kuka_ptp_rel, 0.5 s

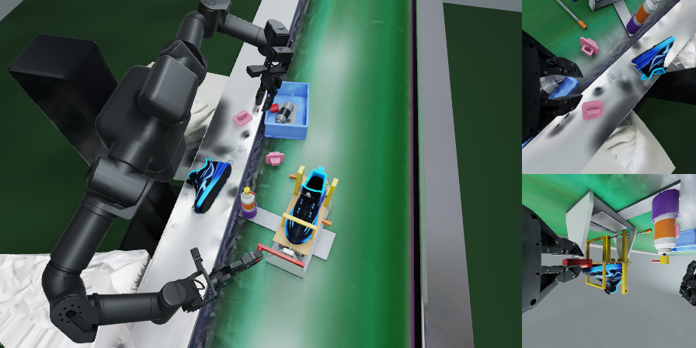R joints 33 -62 11 -106 55 -15 -38, 354 -215 171, 72 69 0, -1 0 100, 20. L joints 54 76 41 -99 3 -50 -87, 209 426 169, -25 -30 -92, -70 71 -4, 41. Camera 441 -513 1197, -13 50 -86, 97 24 -1

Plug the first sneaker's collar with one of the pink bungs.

R: GRIP(0.0)
L: PTP_REL {A1 3.74, A2 -2.30, A3 -0.89, A4 8.37, A5 -0.09, A6 -7.08, A7 1.84}
L: GRIP(40.1)
